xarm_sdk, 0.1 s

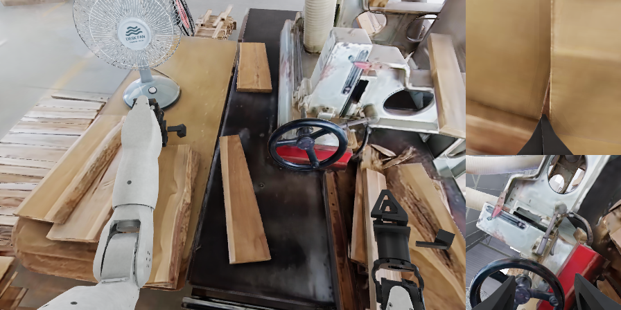R 493 -219 207, 99 3 10, 10 -46 -88, 52. L 625 493 32, 11 6 -99, -92 -36 -12, 0. Base. Head 16 52. Camera 142 73 715, 59 16 -79, 27 -96 0
right.set_servo_cartesian([493.2, -219.1, 207.5, -83.7, -27.3, -91.0])
right.set_gripper_position(491)
left.set_servo_cartesian([625.0, 492.8, 31.9, -172.9, 1.1, -68.4])
left.set_gripper_position(0)
base.move(0.0, 0.0, 0.0)
head.move(16.1, 52.2)

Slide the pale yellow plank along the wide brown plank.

right.set_servo_cartesian([493.1, -220.0, 208.3, -83.7, -22.6, -91.4])
left.set_servo_cartesian([609.7, 486.7, 31.5, -172.2, 0.4, -68.1])
